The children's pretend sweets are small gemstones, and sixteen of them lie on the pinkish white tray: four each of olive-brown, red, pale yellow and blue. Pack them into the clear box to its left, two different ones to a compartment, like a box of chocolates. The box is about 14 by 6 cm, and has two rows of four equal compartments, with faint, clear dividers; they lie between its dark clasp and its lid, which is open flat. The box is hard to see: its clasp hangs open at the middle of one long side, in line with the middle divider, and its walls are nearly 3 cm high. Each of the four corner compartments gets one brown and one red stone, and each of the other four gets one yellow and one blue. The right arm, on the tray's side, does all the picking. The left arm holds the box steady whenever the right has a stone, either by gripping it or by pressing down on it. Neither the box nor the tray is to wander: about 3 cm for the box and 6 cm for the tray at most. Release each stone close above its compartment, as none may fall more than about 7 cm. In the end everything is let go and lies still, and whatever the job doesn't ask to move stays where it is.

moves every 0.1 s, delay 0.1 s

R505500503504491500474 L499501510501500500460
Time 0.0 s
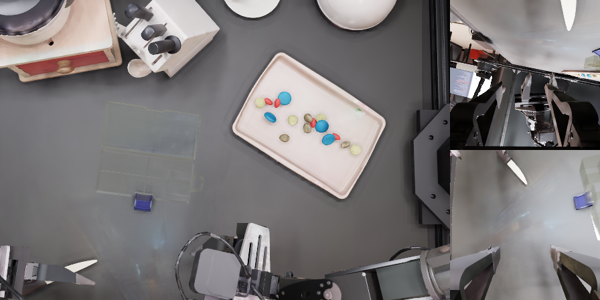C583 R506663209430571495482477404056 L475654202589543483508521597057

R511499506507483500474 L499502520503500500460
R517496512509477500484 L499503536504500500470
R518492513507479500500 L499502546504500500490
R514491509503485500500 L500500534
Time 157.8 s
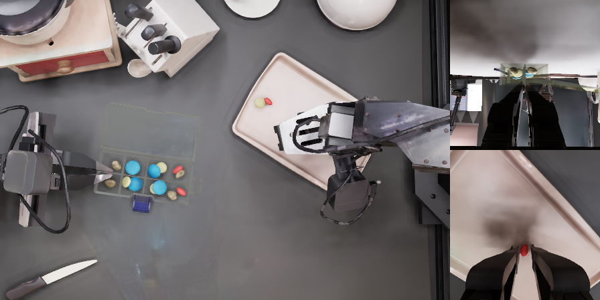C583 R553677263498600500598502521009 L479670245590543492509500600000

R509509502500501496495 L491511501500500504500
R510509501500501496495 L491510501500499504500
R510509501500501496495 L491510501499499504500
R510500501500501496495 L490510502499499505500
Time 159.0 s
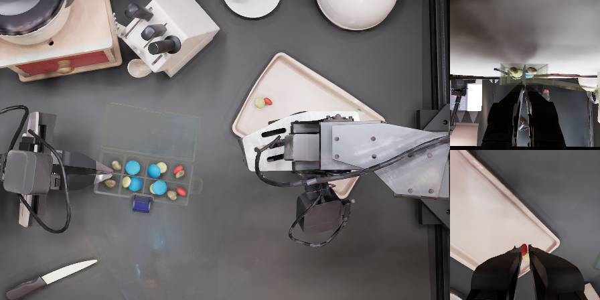C583 R536663258499600507597499524006 L479670245590543492509500600000

R430499478510493504495 L490511501500500505500
R430499478511493504495 L490511501499500505500
R430498478511493504495 L491511501499499505500
R430498477511492504495 L490511501500499505500
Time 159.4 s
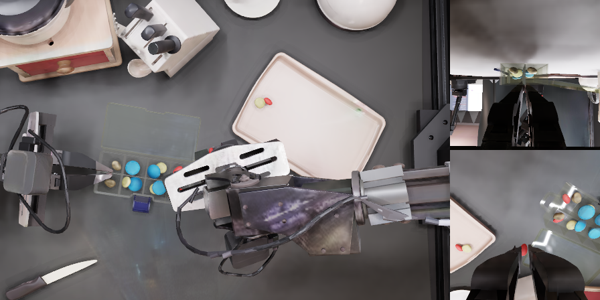C583 R511663251494598519595500533006 L479670245590543492509500600000

R429498476511492504495 L491510502500499504500
R438501479511493505495 L490511502499499505500
R448505483510494505495 L490511502499499505500
R462507487509495504495 L490511501500500505500
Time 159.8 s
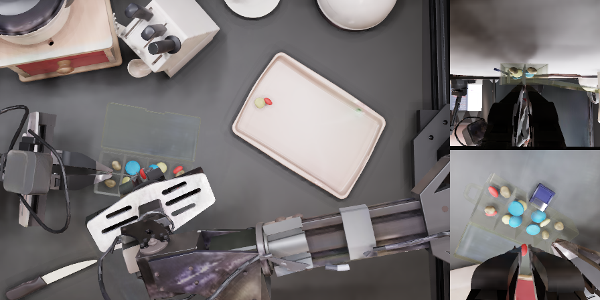C583 R488664244487594530591499541006 L479670245590543492509500600000

R472507491508495504495 L490511501500499505500
R481504494505496503495 L490511501500499505500
R486502495503498502495 L490511501499499505500
R491498496 L490511501500500505500
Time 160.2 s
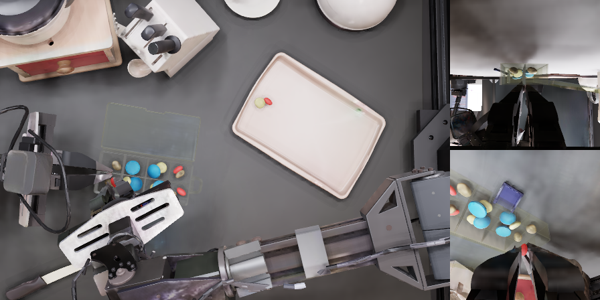C583 R479668241483591537589498545006 L479670245590543492509500600000

R495497498 L491510502500499504500
R497495498 L491510501500499504500
R497495500 L490510501499500505500
R499496499 L490510501499500505500
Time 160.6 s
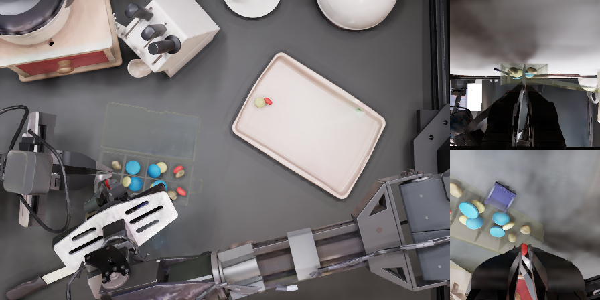C583 R478669241483591538589498545006 L479670245590543492509500600000

R500498499 L490511501499500505500
R500498499 L490510501500499505500
R499497499 L490511501500499505500
R499497499 L491510501500499504500
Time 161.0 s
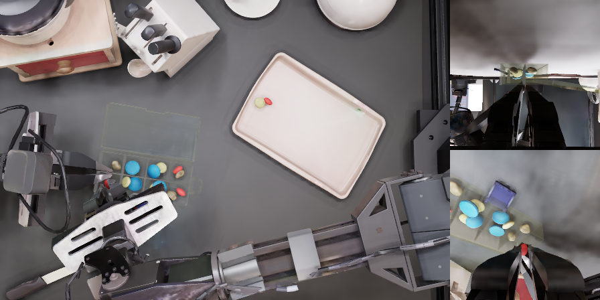C583 R478668241482591538589498546006 L479670245590543492509500600000

R500498499 L491510501500499504500
L491510501500499504500
R500497499 L490510501499500505500
L490510501499500505500
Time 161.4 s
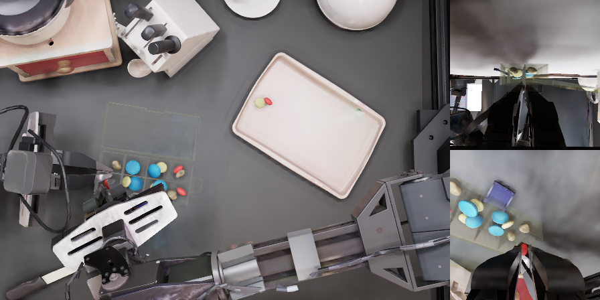C583 R477668241482591538589498546006 L479670245590543492509500600000

R499498499 L490511501500500505500
L491510502500499504500
R500497499 L490511501499499505500
L491510501500500504500
R500498499 L491510502500499504500
L491510501499499504500
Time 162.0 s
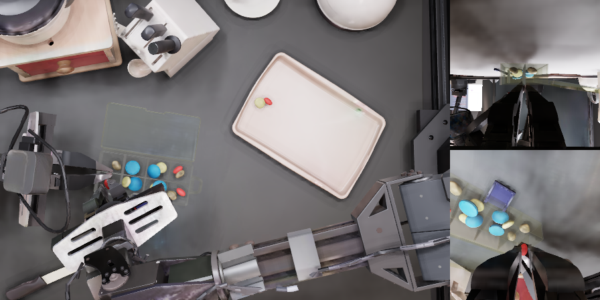C583 R477668241482591538589498546006 L479670245590543492509500600000

L490510501500499505500
L490510501500500505500
L490510501500499505500
L490511502499499505500
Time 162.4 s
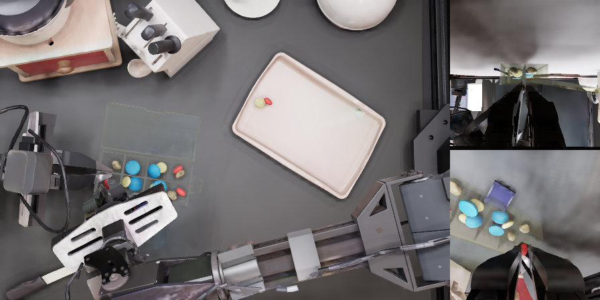C583 R477668241482591538589498546006 L479670245590543492509500600000

L491510501500499505500
R500498500499500501514 L490511501499499505500
R500498500499500500511 L491510501500500504500
R500497499500500500508 L490511502499499505500
R500497501 L490511501500500505500
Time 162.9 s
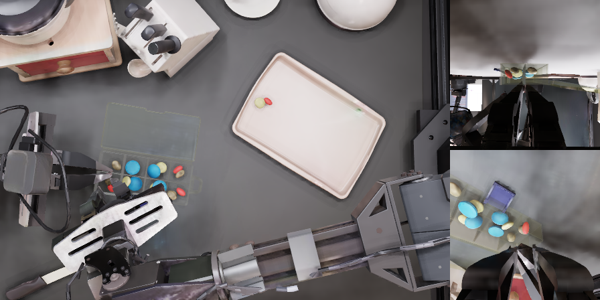C583 R478669241482591538589498546016 L479670245590543492509500600000

R499496500 L491510501500500504500
R499497500 L491510500499500504500
R508494503 L491510500500500504500
R517491506499501501500 L491510501500499504500
